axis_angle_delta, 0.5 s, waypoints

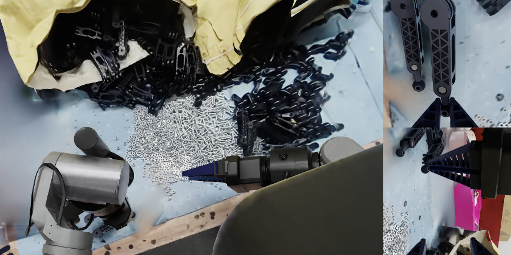R 298 -6 130, 28 91 -31, 9 29 95, 40. L 315 145 59, 1 1 -100, 99 10 1, 10. Camera 126 56 998, 29 -11 -95, -36 -93 0

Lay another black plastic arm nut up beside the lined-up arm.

right position: 0.0 0.0 0.0; rotation: 0.76 -0.26 -0.59 0.1; gripper: 4.0
left position: -0.2 0.1 -2.4; rotation: 0.37 0.65 0.66 0.3; gripper: 0.0
